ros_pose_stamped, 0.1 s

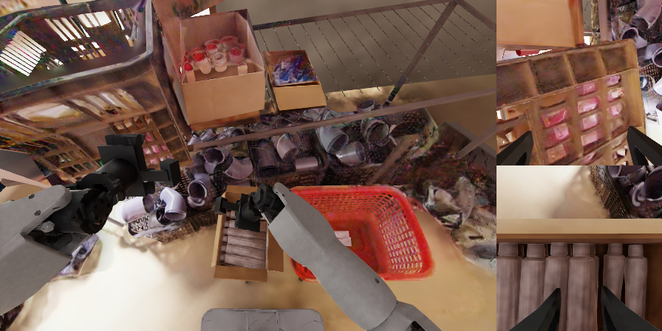R 416 90 676, 4 42 -91, 100 -7 1, 33. L 456 281 985, 82 -7 -56, -57 -4 -82, 78. Base. Head 0 58. Camera 163 60 1422, 52 0 -85, 0 -100 0
right_pose: {position: {x: 0.4159, y: 0.0901, z: 0.6763}, orientation: {x: -0.714, y: -0.665, z: -0.161, w: 0.145}}
right_gripper: {position: 0.0331}
left_pose: {position: {x: 0.4563, y: 0.2805, z: 0.9854}, orientation: {x: -0.628, y: 0.623, z: -0.358, w: 0.299}}
left_gripper: {position: 0.0778}
base: {forward: 0.0000, left: 0.0000, turn_left: 0.000}
head: {pan: 0.000, tilt: 1.020}

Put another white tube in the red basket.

right_pose: {position: {x: 0.4177, y: 0.0854, z: 0.6626}, orientation: {x: -0.717, y: -0.664, z: -0.157, w: 0.142}}
right_gripper: {position: 0.0342}
left_pose: {position: {x: 0.4564, y: 0.2808, z: 0.9856}, orientation: {x: -0.628, y: 0.623, z: -0.358, w: 0.299}}
base: {forward: -0.0002, left: 0.0000, turn_left: -0.001}
